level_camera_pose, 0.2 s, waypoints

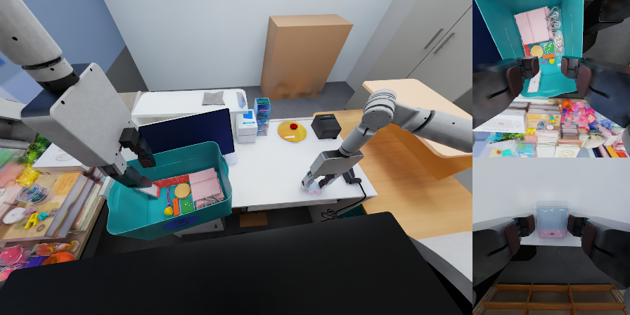R 396 735 341, 0 100 -1, 100 0 8, 81. L -269 406 227, -1 100 0, 11 0 -99, 59. Base. Head -9 54. Camera 751, 0 81 58, 100 0 0
R599684335500600499600500508081 L433602307499600500511500401059 B500500500 E500500

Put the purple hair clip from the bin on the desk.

R599684335500600500600500508081 L433601307499600500511500401059
